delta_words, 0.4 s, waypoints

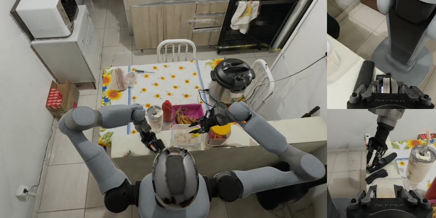R 131 1025 477, -74 67 1, 2 0 100, 35. L -79 1190 421, 31 87 -38, -78 0 -63, 33. Camera 1229, -2 86 51, 100 2 0

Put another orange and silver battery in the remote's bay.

R right 0 close 1 L left 1 up 12 tipaway 0 open 1
